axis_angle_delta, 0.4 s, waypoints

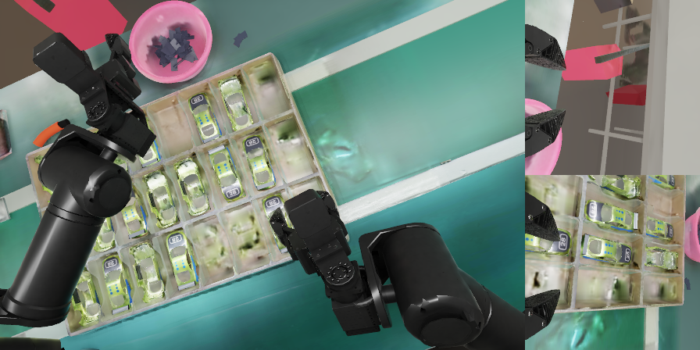R 301 -87 108, 56 10 -82, 14 -99 -3, 63. L 707 176 199, 90 21 -38, 23 -97 0, 49. Camera 286 -90 727, 14 8 -99, -32 -94 -12

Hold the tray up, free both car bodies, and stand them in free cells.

right position: 3.0 -8.2 1.4; rotation: -0.04 -0.77 0.63 8.4; gripper: 7.2
left position: 0.0 0.0 0.0; gripper: 5.0
